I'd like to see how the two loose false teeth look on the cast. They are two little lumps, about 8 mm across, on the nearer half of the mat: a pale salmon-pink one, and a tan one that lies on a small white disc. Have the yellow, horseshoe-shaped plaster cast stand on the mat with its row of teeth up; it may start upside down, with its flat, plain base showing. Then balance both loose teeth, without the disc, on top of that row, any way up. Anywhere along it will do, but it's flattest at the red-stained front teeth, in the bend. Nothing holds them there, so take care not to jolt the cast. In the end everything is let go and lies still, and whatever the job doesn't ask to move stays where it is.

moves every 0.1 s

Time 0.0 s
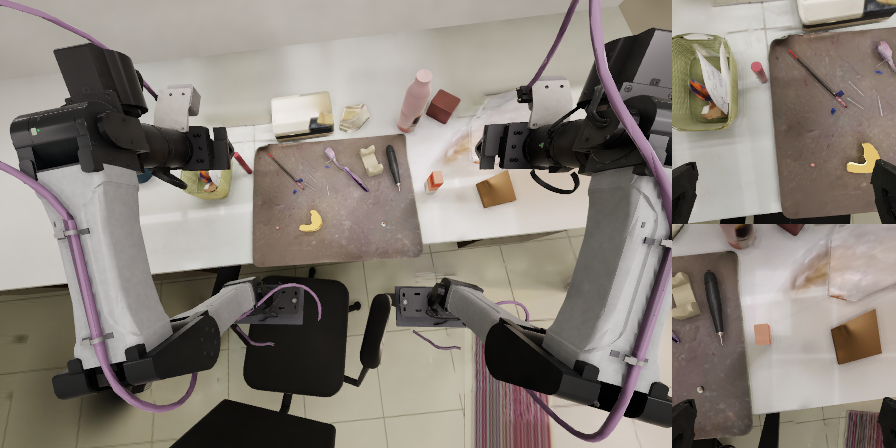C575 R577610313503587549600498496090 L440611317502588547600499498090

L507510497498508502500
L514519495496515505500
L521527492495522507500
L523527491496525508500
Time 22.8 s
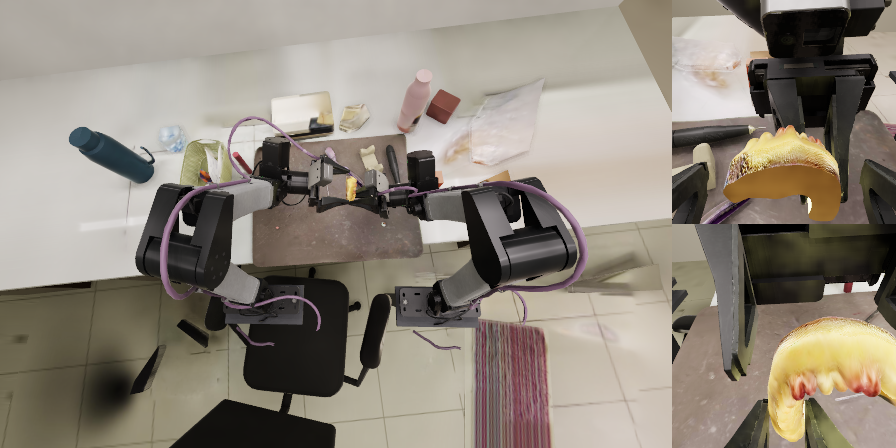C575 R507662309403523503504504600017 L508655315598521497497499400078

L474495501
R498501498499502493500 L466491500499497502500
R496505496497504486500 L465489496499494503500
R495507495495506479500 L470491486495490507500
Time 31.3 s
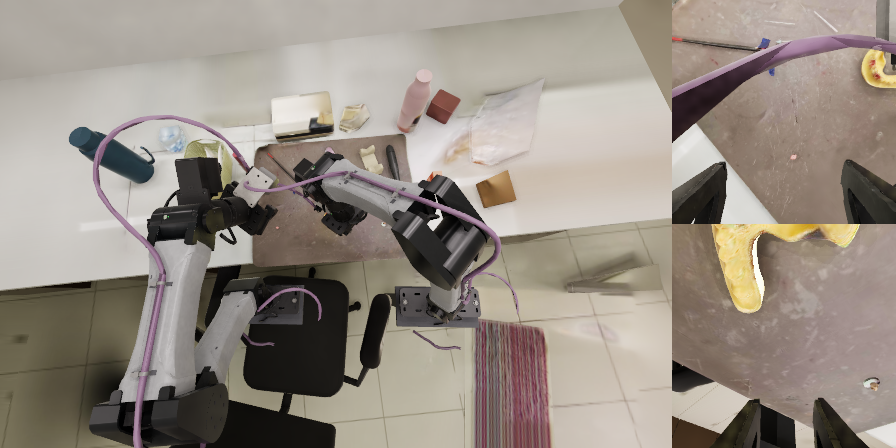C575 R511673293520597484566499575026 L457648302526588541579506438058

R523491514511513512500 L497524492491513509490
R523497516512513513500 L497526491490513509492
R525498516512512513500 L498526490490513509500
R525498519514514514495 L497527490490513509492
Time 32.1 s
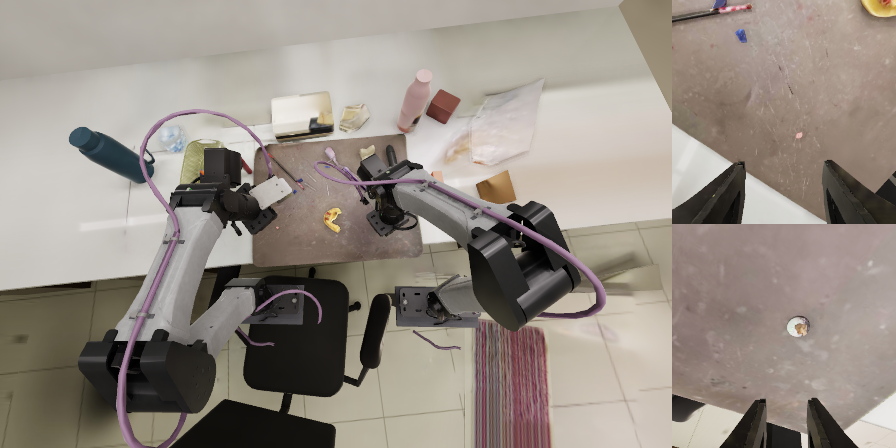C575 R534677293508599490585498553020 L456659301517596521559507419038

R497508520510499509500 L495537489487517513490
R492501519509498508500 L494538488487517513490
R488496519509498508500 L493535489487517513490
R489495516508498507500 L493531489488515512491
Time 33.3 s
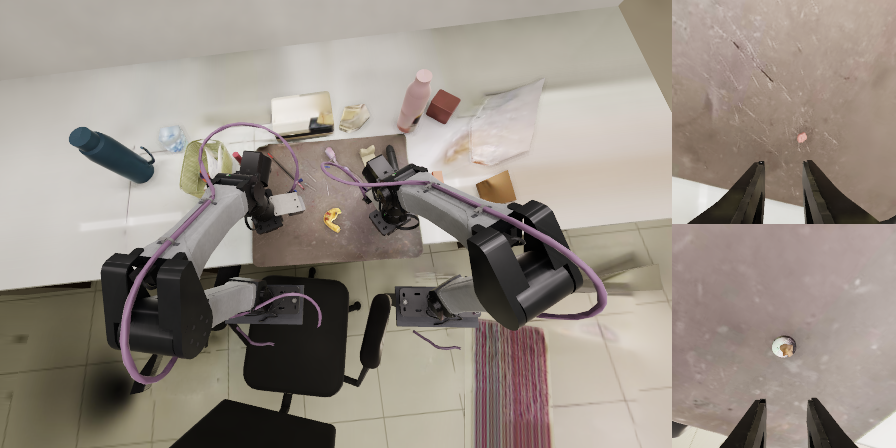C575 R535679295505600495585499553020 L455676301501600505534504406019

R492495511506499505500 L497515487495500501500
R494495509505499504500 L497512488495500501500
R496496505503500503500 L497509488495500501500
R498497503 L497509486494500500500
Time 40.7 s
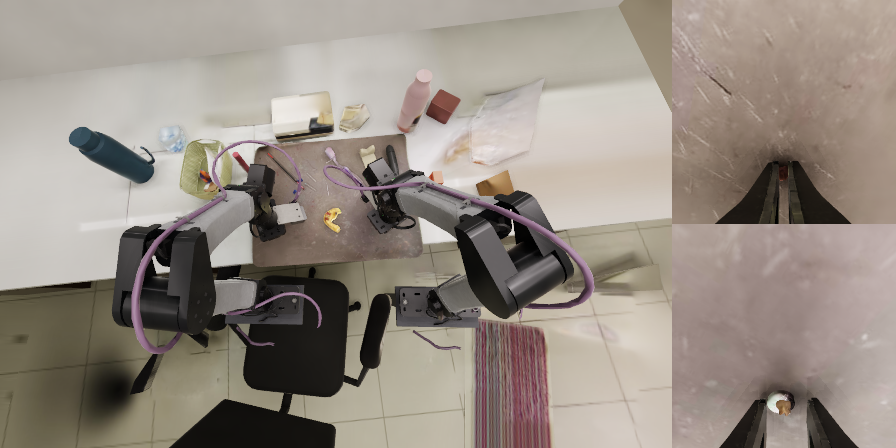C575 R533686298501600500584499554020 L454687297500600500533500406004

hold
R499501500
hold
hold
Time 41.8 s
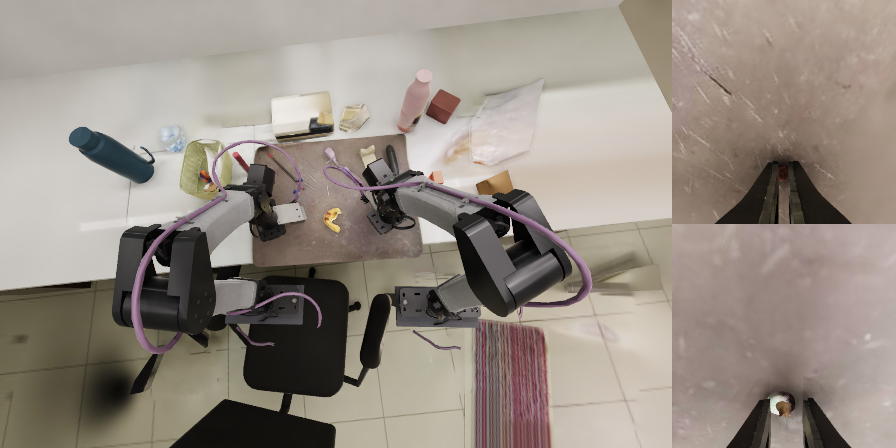C575 R533686298501600499584500554015 L454687297500600500533500406005

R499499501500500500495
R500499501500500500495
R500499501501500500495
R500499502501500500495
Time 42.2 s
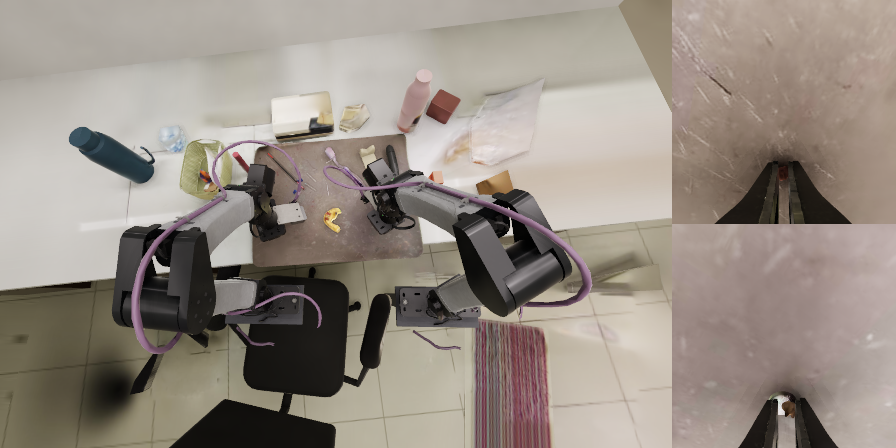C575 R533686298501600499584500554007 L454687297500600500533500406005

R500499501501500500495
R500499502501500500495
R500499501501500500495
R500499502501500500495
R500499501501500500509
hold
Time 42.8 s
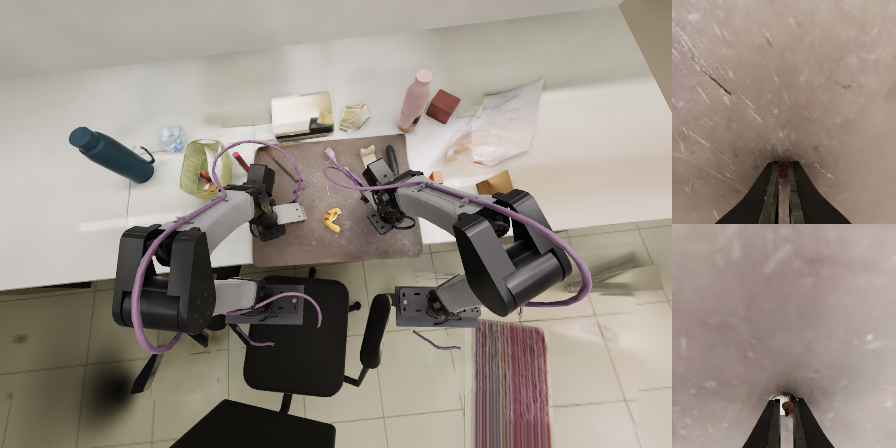C575 R533686298501600499584500554006 L454687297500600500533500406005

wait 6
R500493501 L500494500
R500487501 L501487501
R501482501500505500500 L510476502502495500500
R502478501500509500500 L520466504503489500500
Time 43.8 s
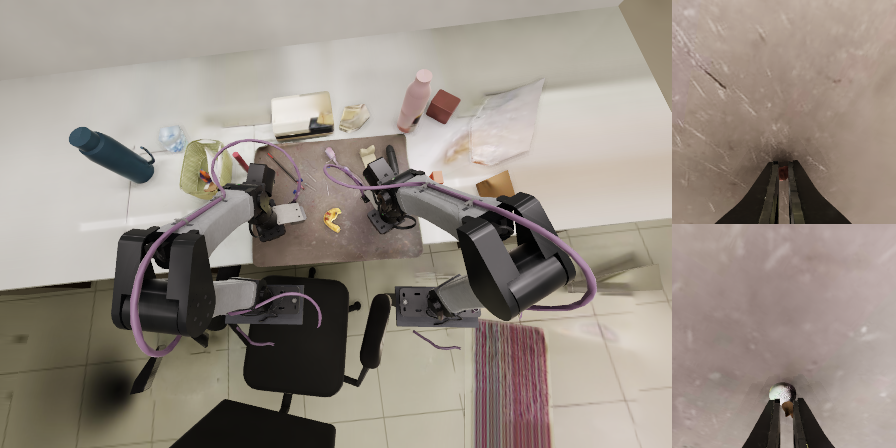C575 R533684298501600499585500552006 L455684297500600499535499406005

R502480501500510500500 L522465507505487500500
R504481499499514500500 L529469506505483500500
R506480498499517500500 L532475504504479501500
R505481499499516500500 L530479503504480501500
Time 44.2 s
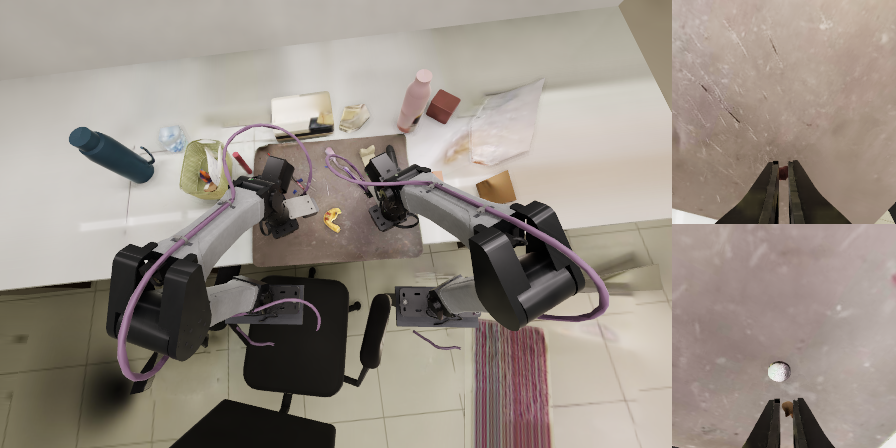C575 R534679298501600499591500542006 L465677298501600503543502410005

R505480499500517500500 L532484508505478501500
R505480499499517500500 L534489509506476502500
R505481499499517500500 L536492510506478502500
R504485500499513500500 L534494511506478502500
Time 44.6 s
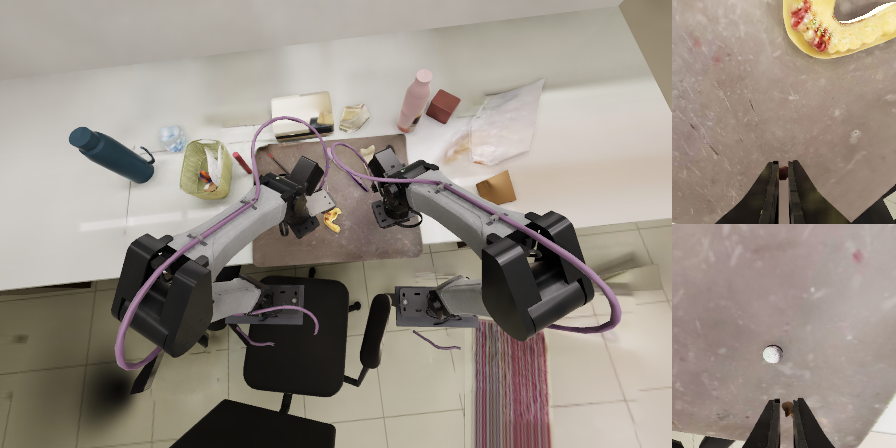C575 R535675298501600499596500528006 L477675298500600505557504418005

R502490500499508500500 L529495514507479501500
R502493499499505500500 L527494515508481501500
R501494500 L523494515508483501500
R500494501 L520494514508486501500
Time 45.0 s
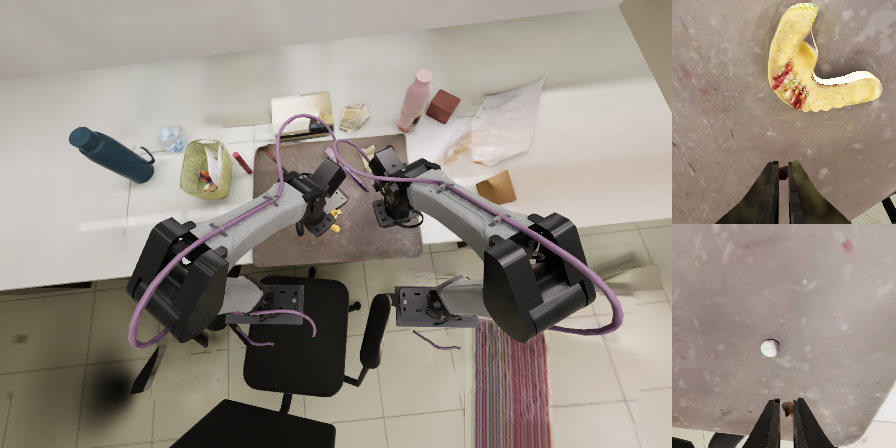C575 R535674298501600498597499524006 L485675298498600507568506426005

R500494502 L514494513507489500500
R500494502 L511496512507491500500
R500494502 L509498512506493500500
R500494502 L509500512506494501500
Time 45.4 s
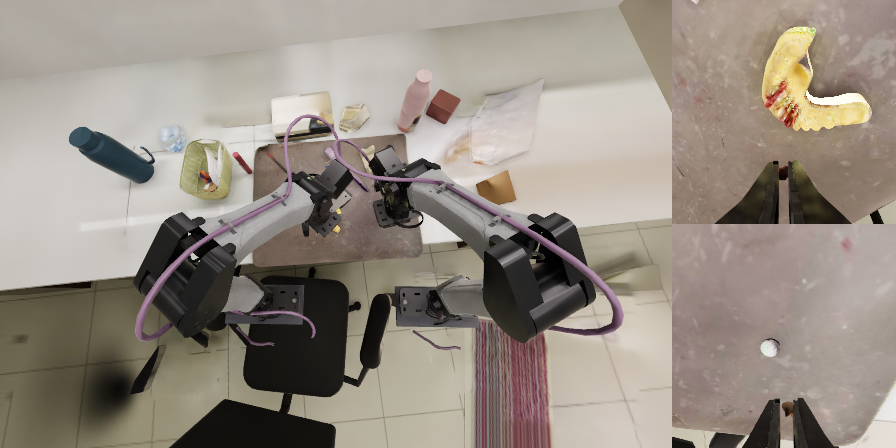C575 R535674298501600498597499524006 L488676299497600507572507431005

R500494502 L510501512506495501500
R500494502 L510500512507495500500
R500495502 L510499513507495500500
R500496501 L508497512507496500500
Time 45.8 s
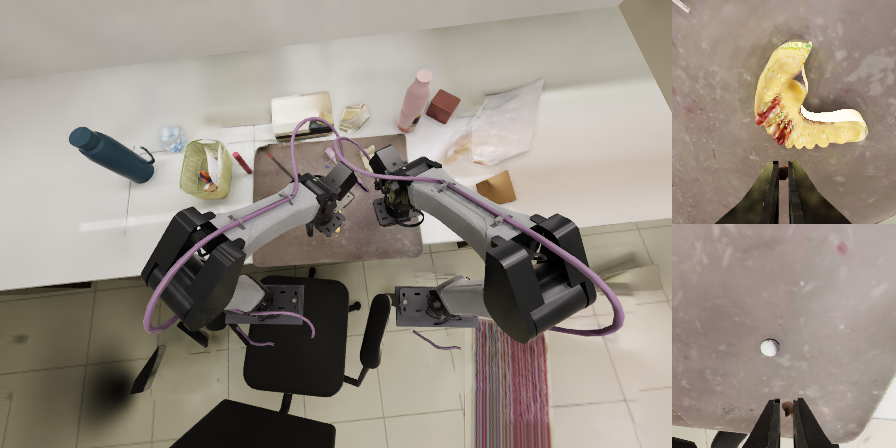C575 R536673298501600499597499523006 L490678299497600508574508434005

R500498500 L505496511506497500500
L504494511506498500500
L504494510505498501500
L503494509505498501500
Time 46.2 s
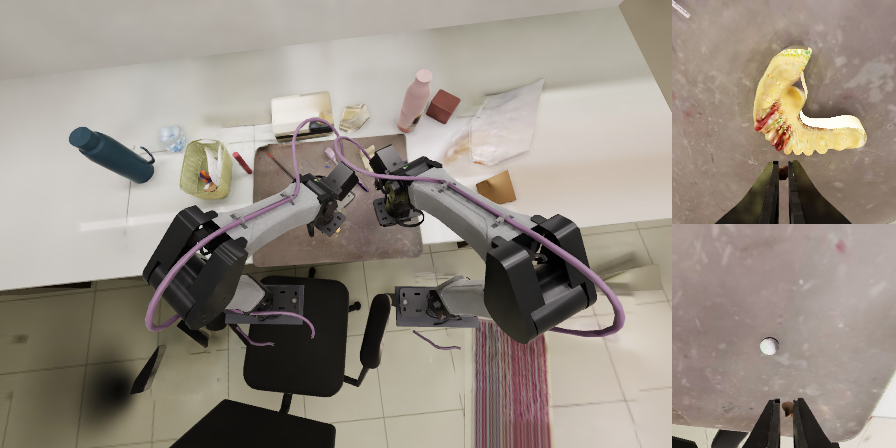C575 R536673298501600498597499523006 L490679299497600509575508434005

L503494509505498501500
L503494510505498501500
L503494509505499501500
L503494509505499501500
L503494509505499501500
L503494509505499501500
L503494509505499501500
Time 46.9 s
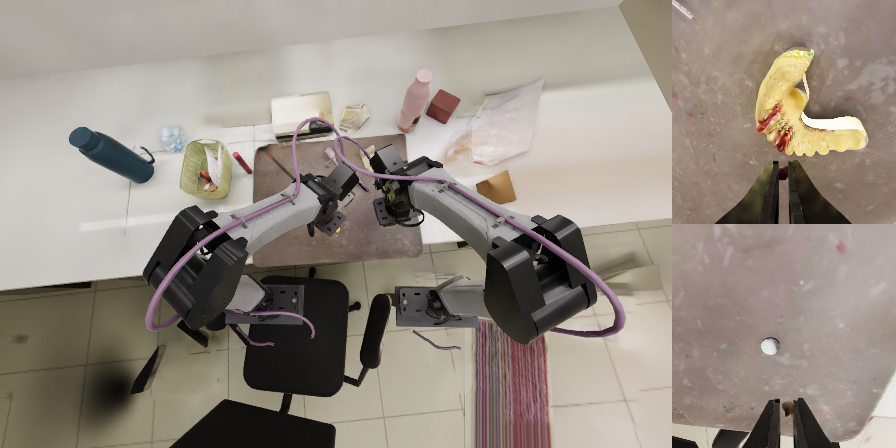C575 R536673298501600499597500523006 L490678300497599510575509435005

L503495508504499500500
L502496506503499500500
L501498504
L501499502
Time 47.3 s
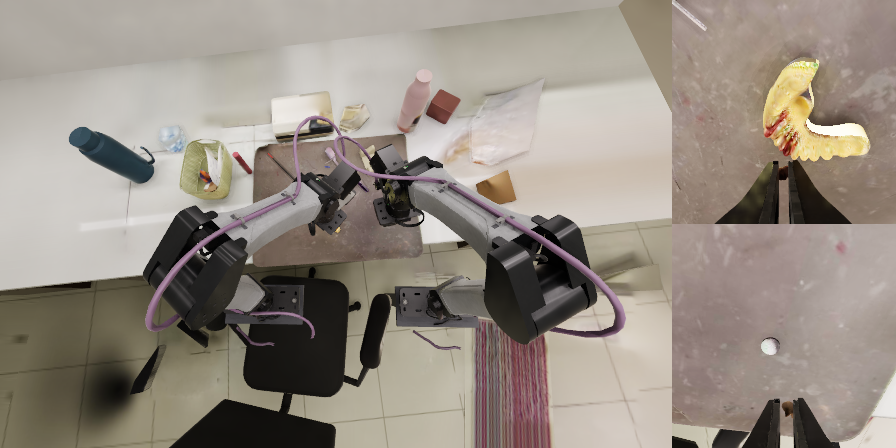C575 R536673298501600499597500523006 L490678301496599512575511435005

L501499502
L501499502
L501499501
L501499501
L501499501
L501499501
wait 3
L501502501
L502505500
L503506500
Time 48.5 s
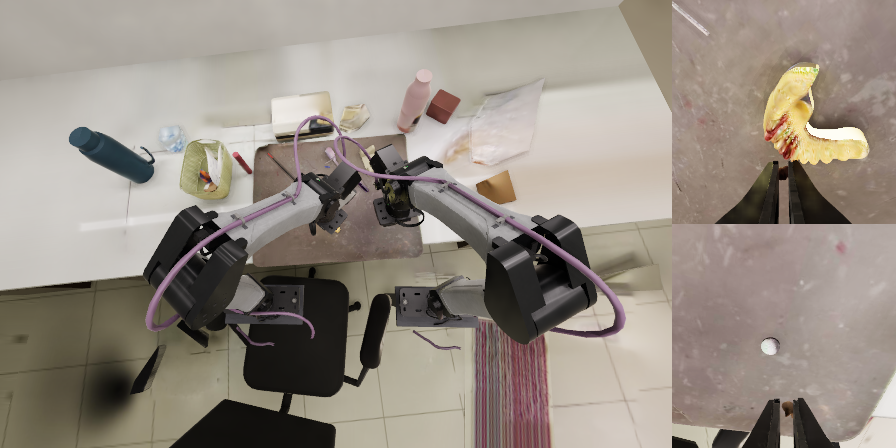C575 R536673298501600499597500523006 L491678302496599513576511435005

L502508499
L500509499
L499507499
L497506498
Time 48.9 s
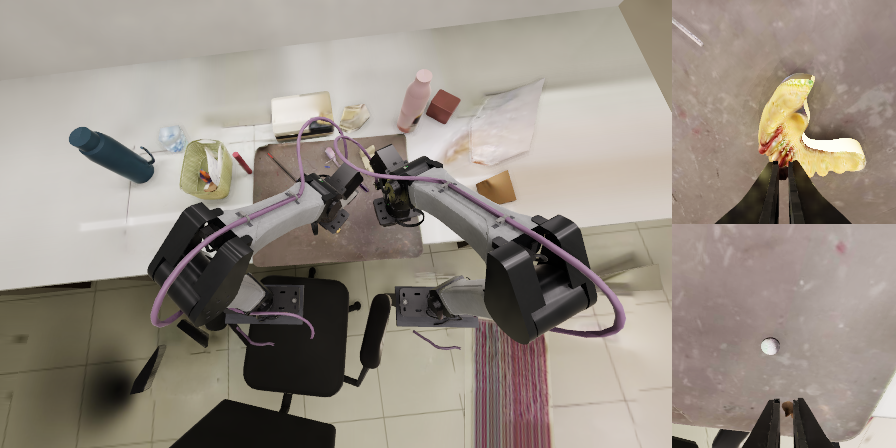C575 R536673298501600499597500523006 L492679302497599514576511436005

L497505496
L496505496
L496505496
L496505496
L496505496
L496505495
L496505495
L496505496
L495505496
L496505495
L495505495
L495505496
L495505495
L496505496
L496505496
L496505496
L496504496
L496504496
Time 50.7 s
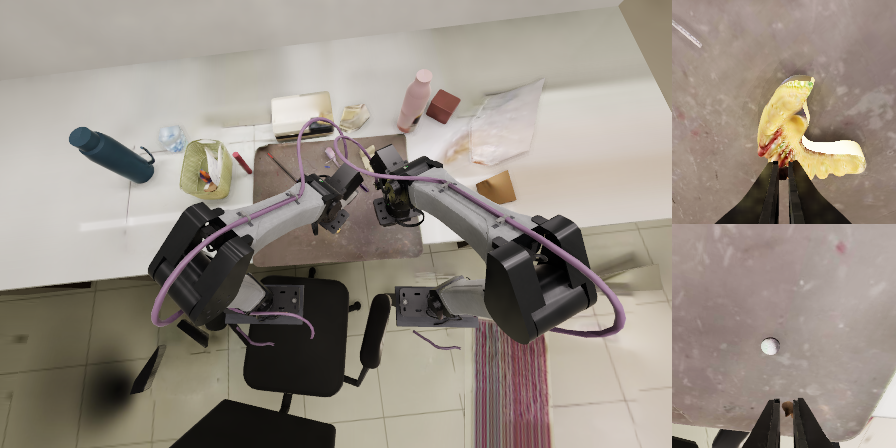C575 R536673298501600499597500523006 L492679302497599514576511436005

L496504496
L496504496
L496503497
L497503497
L497503497
L497503497
L497503497
L497502498
L497502498
L498502498
L498502498
L498502498
L498502498
L498502498
L498502498
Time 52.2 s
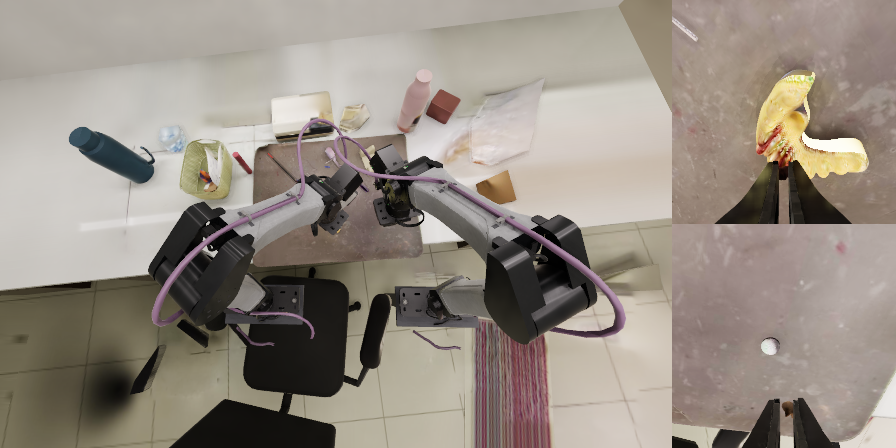C575 R536673298501600499597500523006 L492680301497599513576511436005

L498501499
hold
hold
hold
L500500500500500500514
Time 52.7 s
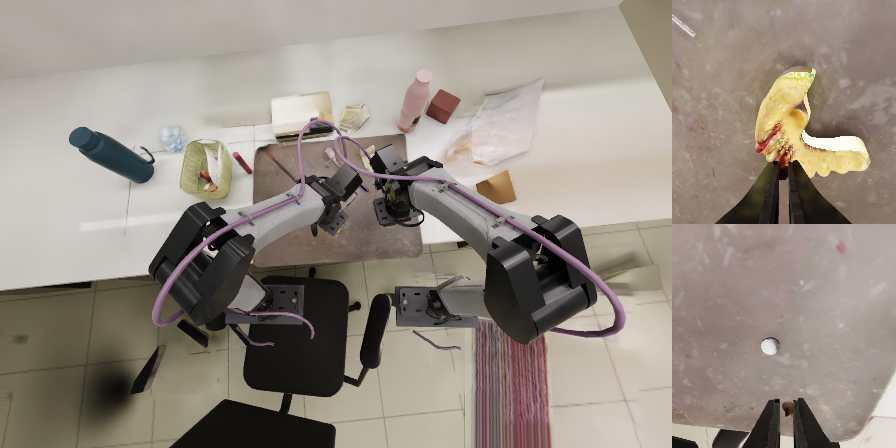C575 R536673298501600499597500523006 L491680301496599513576511436007

L500500500500500500512
L500500500500500500507
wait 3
L499491500
L499483500
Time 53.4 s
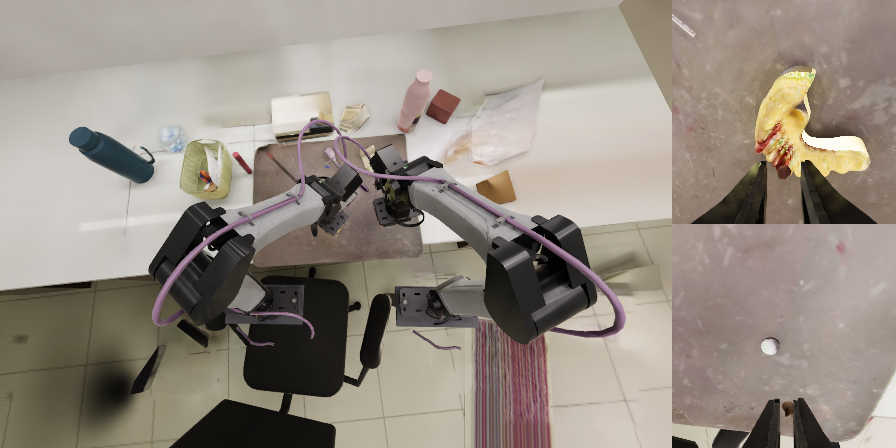C575 R536673298501600499597500523006 L491680301496599512576511435017

L491471501501496499512
L483460503502493497512
L480456504503492495507
L475456504503490495516
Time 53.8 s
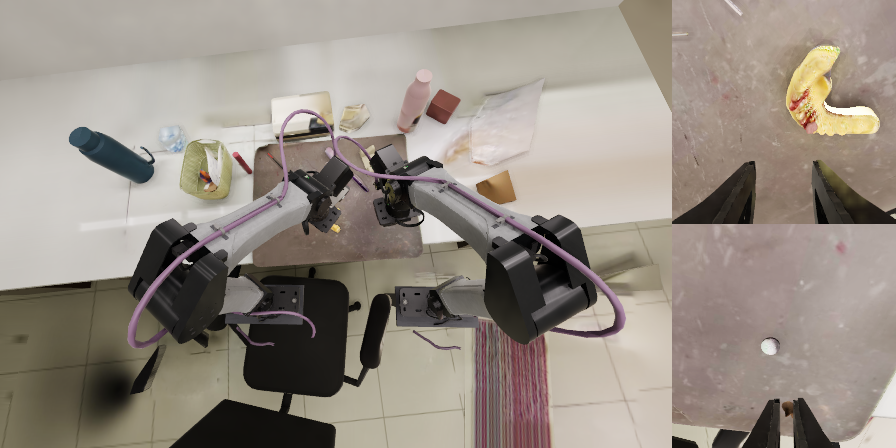C575 R536673298501600499597500523006 L486671302497599514580511441032

L474458501501490495516
L472459499500490495508
L482468499500494496500
R486500502502502500500 L482468498500495495515
